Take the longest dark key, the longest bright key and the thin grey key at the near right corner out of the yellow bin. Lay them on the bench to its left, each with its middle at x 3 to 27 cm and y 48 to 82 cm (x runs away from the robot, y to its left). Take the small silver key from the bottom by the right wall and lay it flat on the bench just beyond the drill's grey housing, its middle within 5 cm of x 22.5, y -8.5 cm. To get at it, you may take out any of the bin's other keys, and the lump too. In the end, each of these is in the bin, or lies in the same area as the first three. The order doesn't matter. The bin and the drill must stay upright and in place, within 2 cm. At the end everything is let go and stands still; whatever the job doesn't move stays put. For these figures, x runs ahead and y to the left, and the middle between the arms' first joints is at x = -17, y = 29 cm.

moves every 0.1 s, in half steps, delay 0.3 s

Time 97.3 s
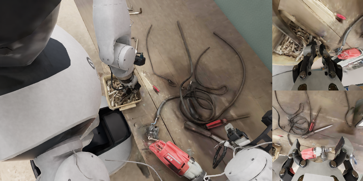C571 R592641256545580541567500426121e516618176 L500681308526595481586468459009e478568375

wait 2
L496480498
L494458498
L499434502
L501422507501502498491
L493444532500502504491
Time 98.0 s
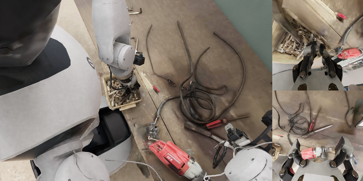C571 R592641256545580541567500426121e516618176 L499679308525595482586470460009e477567375

L484470554498502510491e443490559
L480486565497502512491e442502563
L476492564497500514491
L475496567498500514491
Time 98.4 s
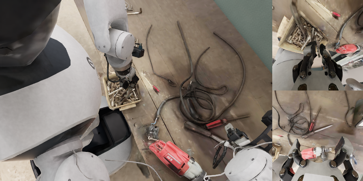C571 R592641256545580541567500426121e516618176 L496667314520596481587474458009e467559382

L476498570498500514491
L488498545499500508491
L490498546499500508491
L481498557499502513491
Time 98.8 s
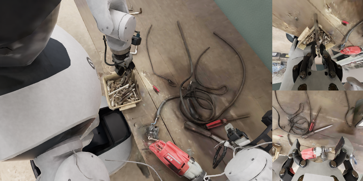C571 R592641256545580541567500426121e516618176 L491666326510597479588482456009e458560391

L477500571498500514491
L488498545499498508491
L486498544499498508491e478484502
L479498556497502512491e474482500
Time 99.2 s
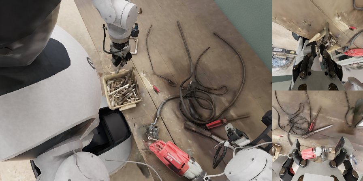C571 R592641256545580541567500426121e516618176 L486666338499598479589490454009e449561397

L478500575500502515491
L489498547501498509491
L488498545499498508491
L478498558497502512491e484486498
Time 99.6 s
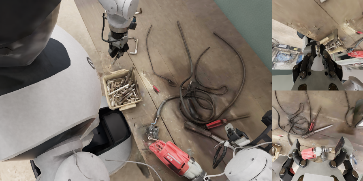C571 R592641256545580541567500426121e516618176 L482666349490597477588498453009e443561399

L476500568498500514491e490480492
L486498550503500510491
L487500549501500509491
L480498559499502513491e505480487
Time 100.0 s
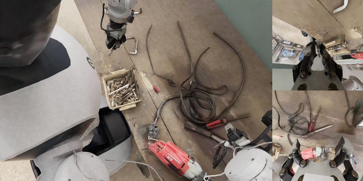C571 R592641256545580541567500426121e516618176 L479666358483596476588503453009e440561401

L476500570498500514491e515472478
L486498550503500510491
L484500550503500510491
L478498560499502513491
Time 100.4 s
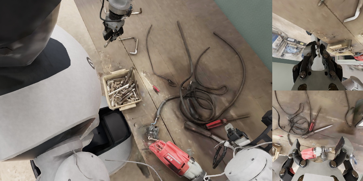C571 R592641256545580541567500426121e516618176 L474666370473593475586512451009e440558399

L475500572498502514491e534482475
L485500548501500509491e538478470
L483508551504502510491
L478516558499502513491
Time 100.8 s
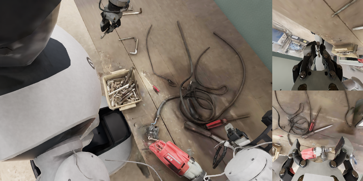C571 R592641256545580541567500426121e516618176 L470666381465590474585518450009e443556396

L475524567498502514491
L480544548500502511491
L489556526501500507491
L492556514
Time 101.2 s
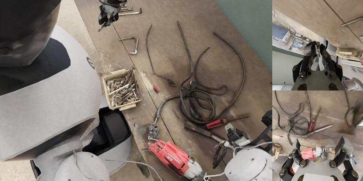C571 R592641256545580541567500426121e516618176 L466668392457587475582525448009e450557394

L498542510
L500534504
L504528502
L502524501
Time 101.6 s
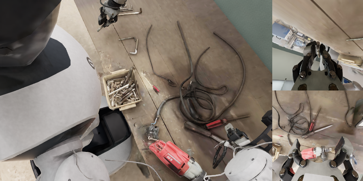C571 R592641256545580541567500426121e516618176 L464678396454585475581528449009e454564396

L502520501
L503518499
L504514500
L504512500
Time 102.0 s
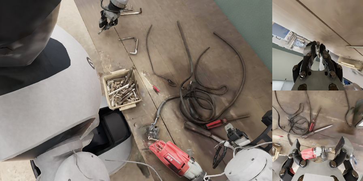C571 R592641256545580541567500426121e516618176 L464683396454585475581529449009e456568397

L504512502
L502512501
L504510500
L504504500
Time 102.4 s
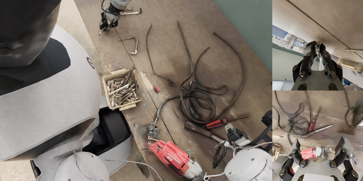C571 R592641256545580541567500426121e516618176 L464686396454585475581528449009e457570397

L504502500
hold
hold
hold
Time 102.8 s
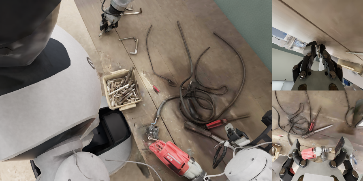C571 R592641256545580541567500426121e516618176 L465687396455585475581528449009e457572398

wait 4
L500500500499502502514
L500500500499502502509
L500500500500500500507
hold
hold
hold
L500472500
